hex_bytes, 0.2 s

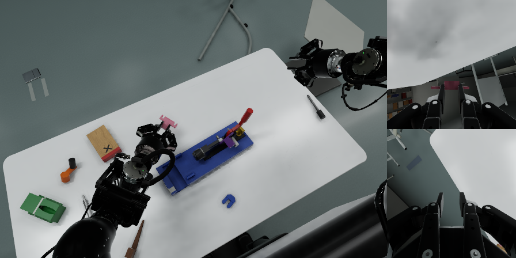R 316 641 551, -36 71 60, -17 59 -79, 29. L -97 770 393, 23 52 82, -91 -20 37, 22. Camera 847, 0 89 45, 100 0 0

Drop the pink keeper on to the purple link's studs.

800800800800800800A8E7697907DF8227F49B6FFF
